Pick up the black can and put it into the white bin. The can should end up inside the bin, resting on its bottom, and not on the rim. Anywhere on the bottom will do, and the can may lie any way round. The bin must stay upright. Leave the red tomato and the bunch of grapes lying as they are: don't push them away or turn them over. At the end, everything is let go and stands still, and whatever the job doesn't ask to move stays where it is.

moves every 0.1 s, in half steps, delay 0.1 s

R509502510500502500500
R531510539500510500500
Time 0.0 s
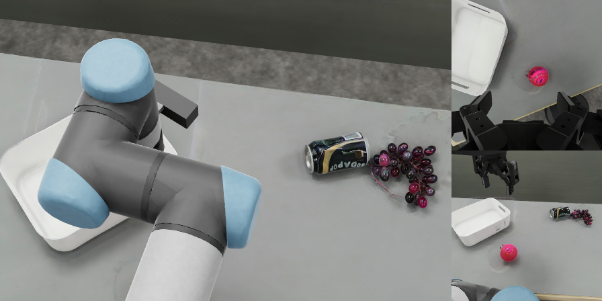C561 R471735358499600502582502442085

R567524581500522500500
R615544628500536500500
R668570668498548501500
R646562641498540501500
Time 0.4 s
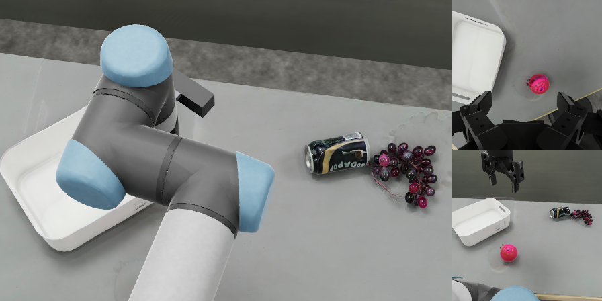C561 R480738369499600502575502434085

R682586654498548501500
R719614659498554501500
R681598625498544501500
R716628626498552501500
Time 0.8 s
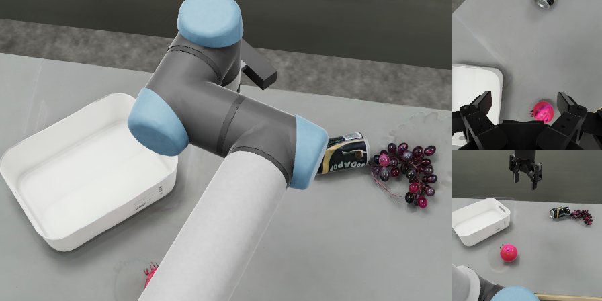C561 R499747386499600501563502422085

R662600587498538501500
R693628587498544501500
R713650577498548501500
R673624559500538500500
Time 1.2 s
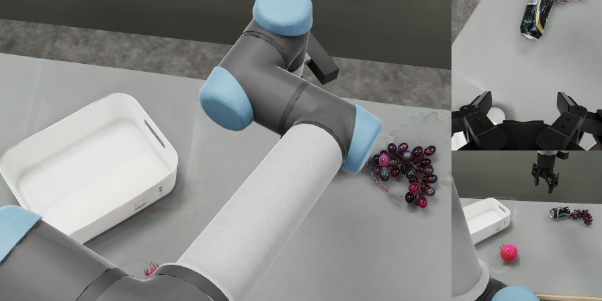C561 R521760399499600501547501412085

R678636547500540500500
R662628533500536500500
R634610522498530501500
R595580514498520501500
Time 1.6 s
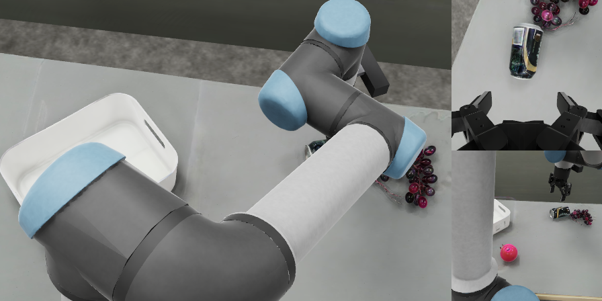C561 R543776406499600501532501405085

R558552507498512501500
R532528502498506501500
R515516500
R508508498
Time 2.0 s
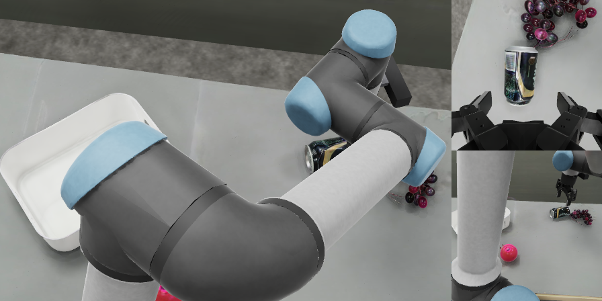C561 R552783407499600501526501403085

R504506499
R502504499
hold
hold
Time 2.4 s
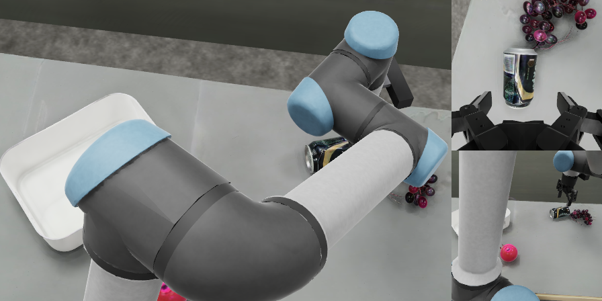C561 R552784407499600500526500403085

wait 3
R502508506500504500500
R503518512500506500500
R505524517500508500500
R503534518500508500500
R503538518502508499500
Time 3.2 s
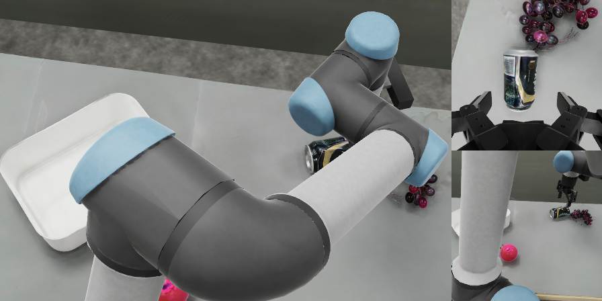C561 R553786408499600500523500403085

R502544516502508499500
R501538512502506499500
R498540509
R495544505
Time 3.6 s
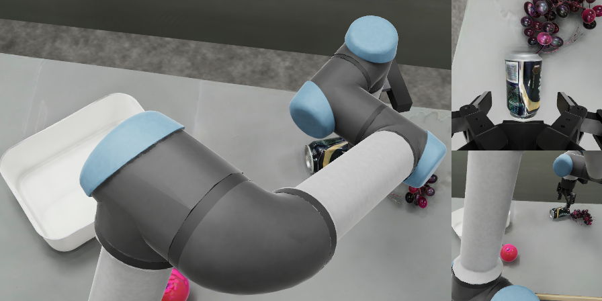C561 R554790410500600501520501402085

R494546502
R494550500
R494542500
R494542500
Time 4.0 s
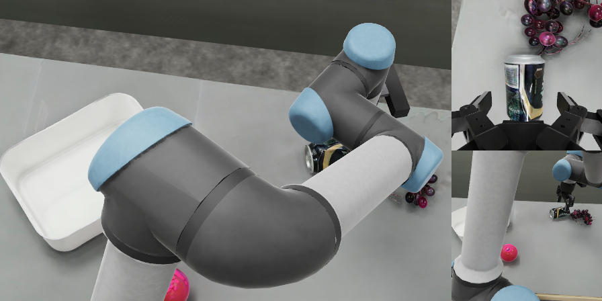C561 R554796410500600501519501402085

R494544500
R494548500
R494552500
R493542498
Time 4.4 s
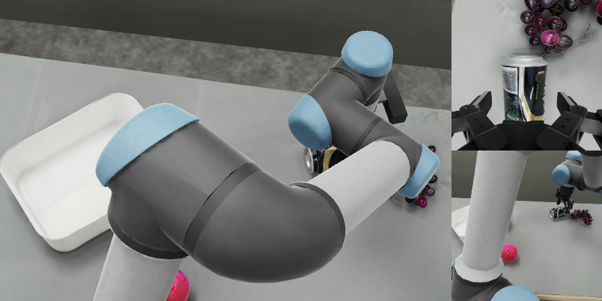C561 R554800410500600501519501402085

R493538498
R493534498
R494528500
R494524500
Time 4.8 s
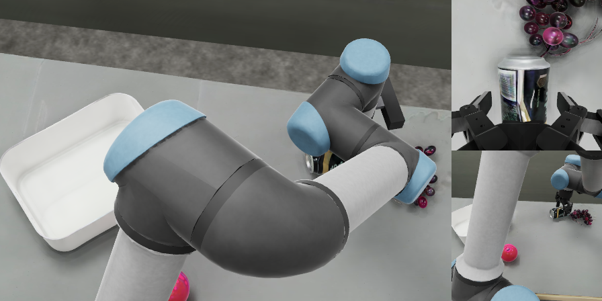C561 R554805410500600501519501402085

R494518500498500501460
R494512500498500501460
R493508498498500501460
R494504500
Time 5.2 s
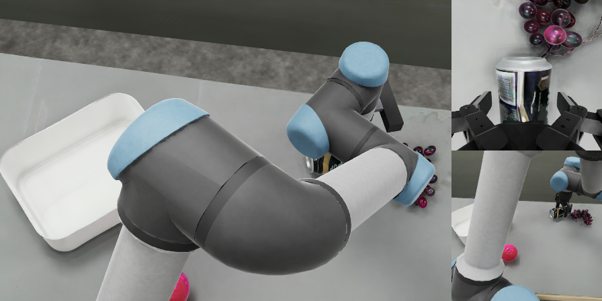C561 R554806410500600501519501402079

R494502500500500500460
R494498500500500500460
R493482498500500500460
R493466498500500500460
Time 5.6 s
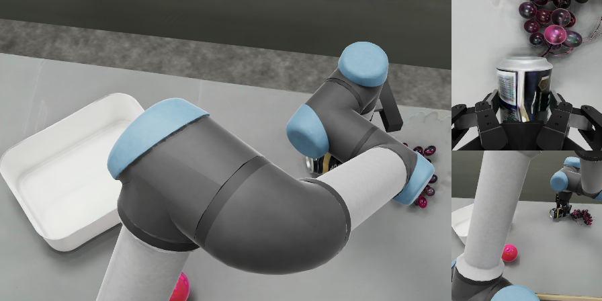C561 R554806410500600501519501402062

R491428498
R489396499
R477372498
R466358497
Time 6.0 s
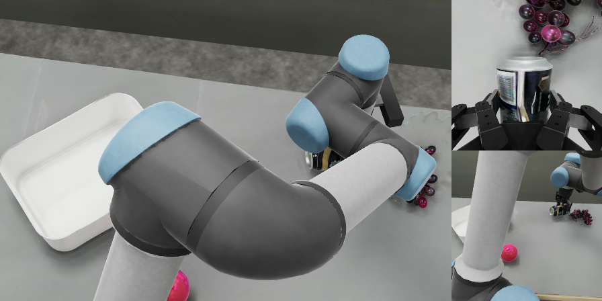C561 R553800410500600500519500402061

R451364497
R441376495
R451408495
R464438497
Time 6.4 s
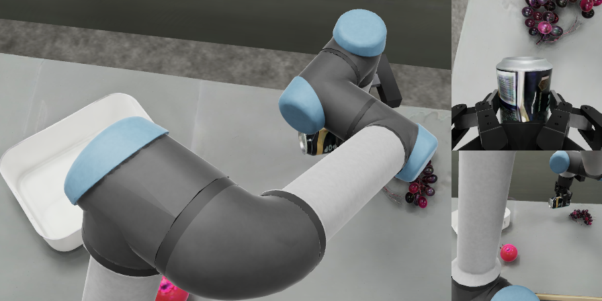C561 R547783409500600500519500402061

R479462497
R487478499
R494484502
R496488501
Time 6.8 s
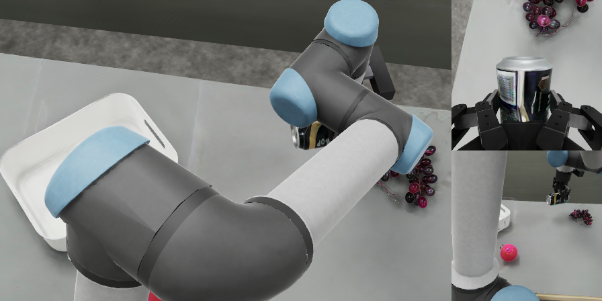C561 R545780409500600500519500402061

R498492501
R500494500
hold
hold
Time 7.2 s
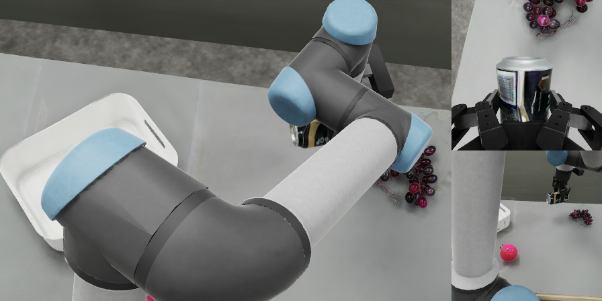C561 R544779409500600501519501402061

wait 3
R483502505
R434502518
R363502531
R279502539
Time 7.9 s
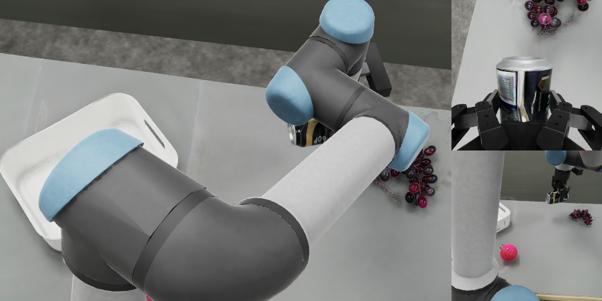C561 R542778410500600501519501402061

R198504534
R243504524
R203504503
R279504495
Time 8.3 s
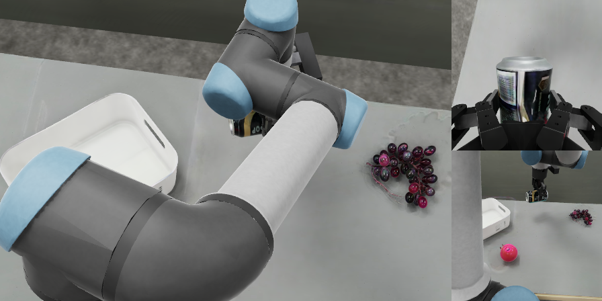C561 R509778415500600501519501402061

R236506474
R300506473
R259506451
R236506426
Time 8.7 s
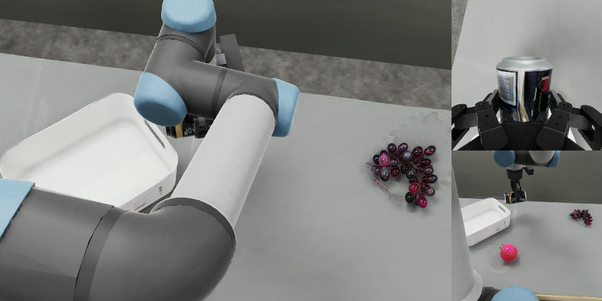C561 R484778414500600501519501402061

R284506436
R282508420
R308508417
R343508424
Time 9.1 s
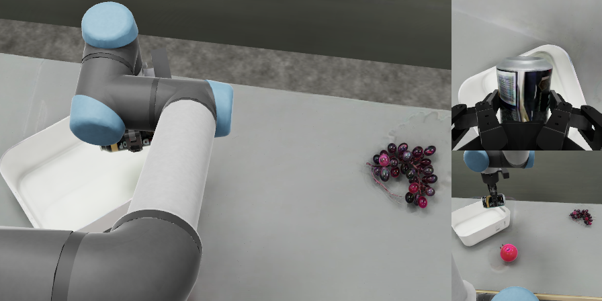C561 R456779406500600501519501402061

R389506443
R434504462
R465504478
R482504488
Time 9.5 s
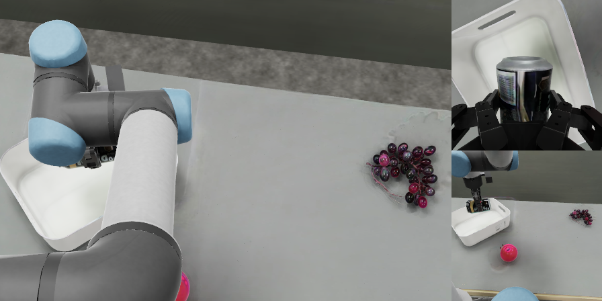C561 R441779399500600501519501402061

R492504492
R497504495
hold
hold
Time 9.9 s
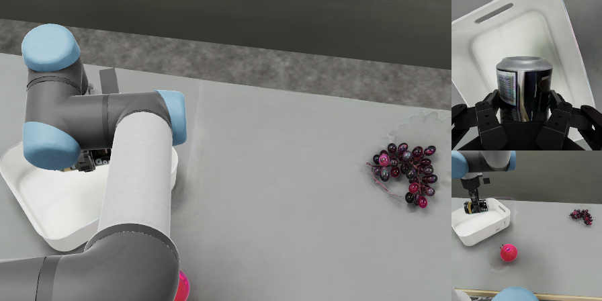C561 R439779398500600501519501402061

hold
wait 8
R500510500
R500522500
R500534500
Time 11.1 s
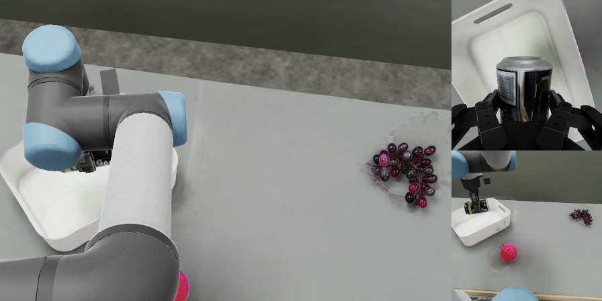C561 R439780398500600501519501402061

R500546500
R499552498
R499554498
R499556498
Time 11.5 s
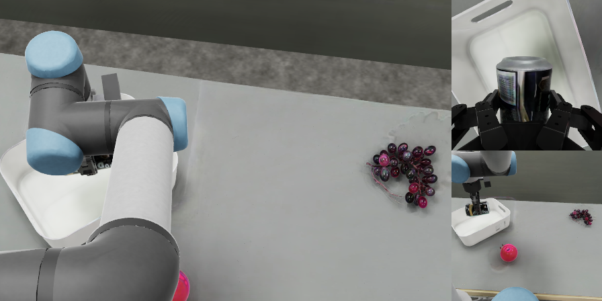C561 R439785398500600501519501402061

R499554498
R499554498
R499554496
R499556496
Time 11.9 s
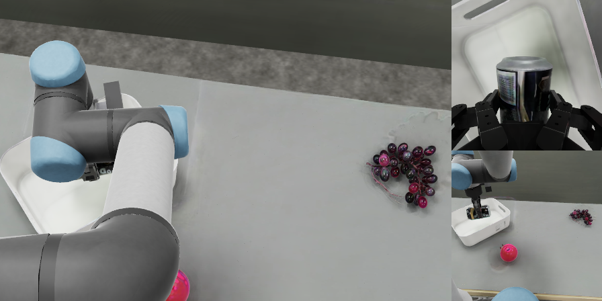C561 R439790398500600501519501402061

R499556496
R499556496
R499556496
R499556496
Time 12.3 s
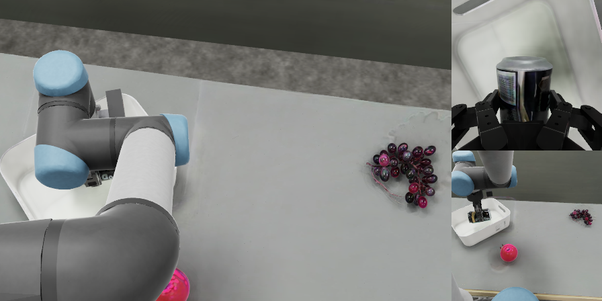C561 R439796399500600501519501402061

R499554496
R499550496
R499546496
R498536494
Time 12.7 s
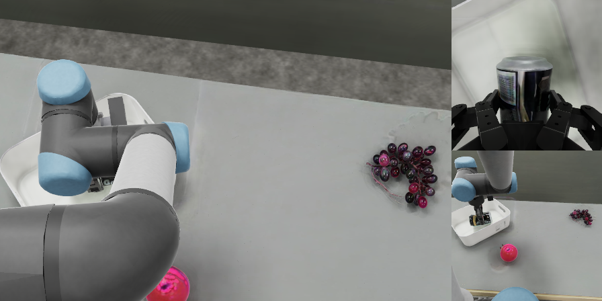C561 R439802399500600501519501402061

R500530494
R500522494498500501524
R498516494498500501524
R499512496498500501524
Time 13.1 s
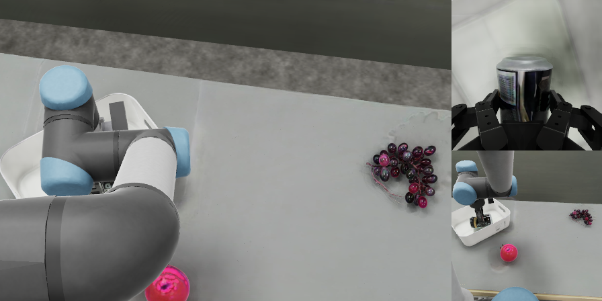C561 R439804398500600501519501402061

R499508496498500501524
R499488496498500501521
R499470496498500501506
R499430496
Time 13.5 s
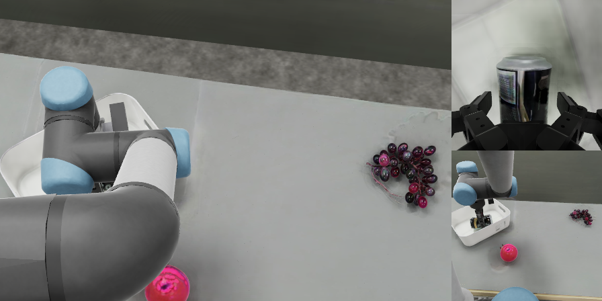C561 R439804398500600501519501402085

R499394498
R498366501
R498348501
R498348501
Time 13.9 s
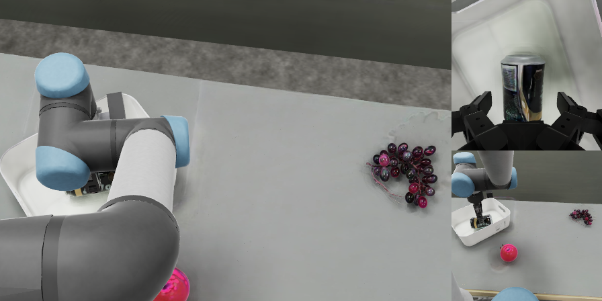C561 R440794398500600500519500402085

R498354501
R498390501
R498426501
R498456501
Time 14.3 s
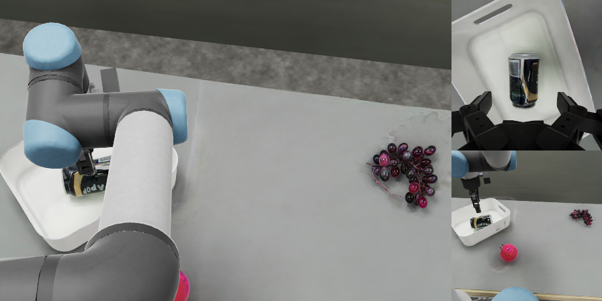C561 R440778398500600500519500402085

R498476501
R498486501
R498490501
R498494501
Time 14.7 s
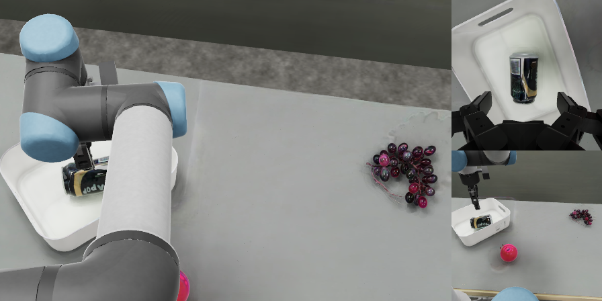C561 R439774398500600500519500402085

R498496501
hold
hold
hold
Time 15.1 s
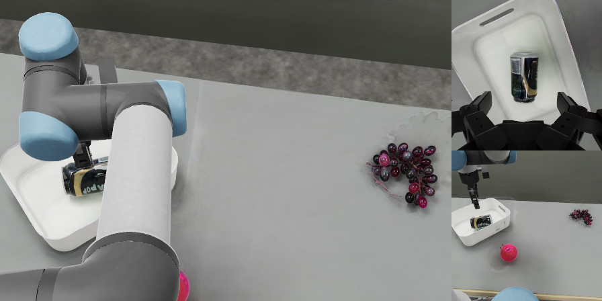C561 R439774398500600500519500402085

hold
hold
hold
hold
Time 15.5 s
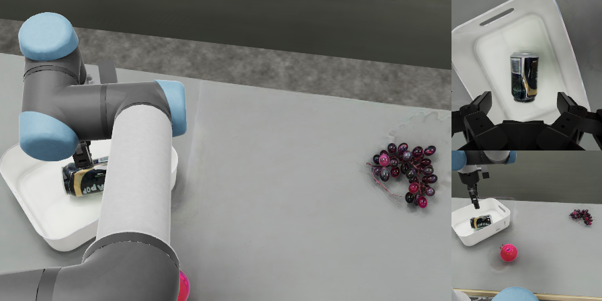C561 R439774398500600500519500402085

hold
hold
hold
hold
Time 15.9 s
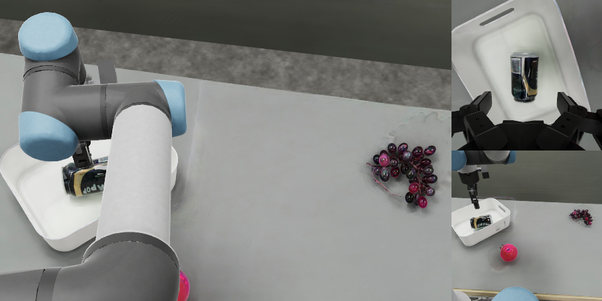C561 R439774398500600500519500402085

hold
hold
hold
hold
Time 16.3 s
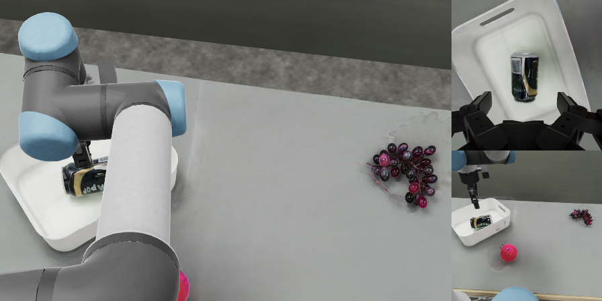C561 R439774398500600500519500402085

done
